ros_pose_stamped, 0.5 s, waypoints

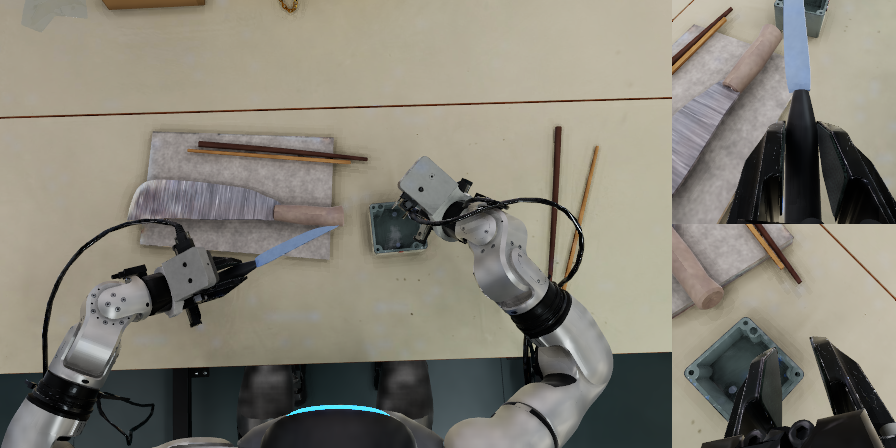R 325 -105 90, 47 45 -76, 86 -43 28, 24. L 220 137 94, 29 -77 -58, -93 -36 2, 20. Camera 148 4 850, 18 0 -98, -1 -100 0
right_pose: {position: {x: 0.3246, y: -0.1050, z: 0.0897}, orientation: {x: -0.772, y: -0.531, z: -0.344, w: 0.057}}
right_gripper: {position: 0.0236}
left_pose: {position: {x: 0.2197, y: 0.1368, z: 0.0938}, orientation: {x: 0.735, y: -0.498, z: 0.376, w: 0.267}}
left_gripper: {position: 0.0196}

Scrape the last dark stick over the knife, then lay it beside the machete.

right_pose: {position: {x: 0.2600, y: -0.2073, z: 0.0928}, orientation: {x: -0.859, y: -0.269, z: -0.435, w: 0.029}}
right_gripper: {position: 0.0264}
left_pose: {position: {x: 0.2191, y: 0.1367, z: 0.0940}, orientation: {x: 0.735, y: -0.499, z: 0.375, w: 0.267}}
left_gripper: {position: 0.0000}
